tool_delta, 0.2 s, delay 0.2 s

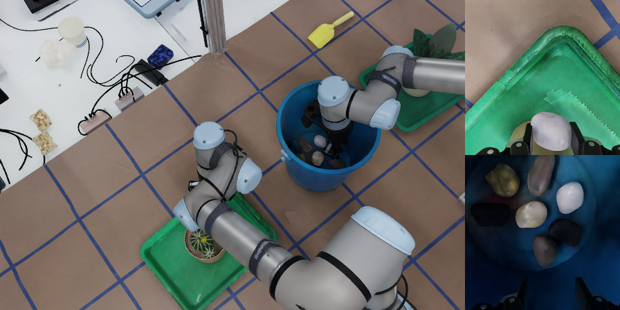R 262 1334 558, 20 97 -9, 57 -4 82, 50. L -113 1354 404, -3 97 -25, 100 1 -6, 39. Camera 1454, -4 93 38, 100 4 0

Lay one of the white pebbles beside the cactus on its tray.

R503497527500500500499 L497492525500500500461
